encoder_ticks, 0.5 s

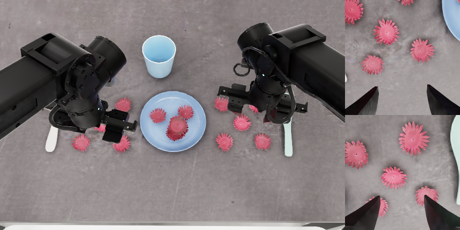R joints 22 102 76 -64 0 36, 298 -180 64, -1 0 -100, -24 -97 1, 49. L joints -34 95 75 -70 0 -17, 244 141 97, -1 -1 -100, -27 -96 1, 54. Camera -5 6 730, 42 -2 -91, 0 -100 2
2299,3209,2911,1325,2048,2453,49,1658,3134,2903,1252,2049,1849,54

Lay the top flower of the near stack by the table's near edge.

2263,3100,2839,1289,2048,2301,49,1577,3249,3047,1217,2050,1756,54
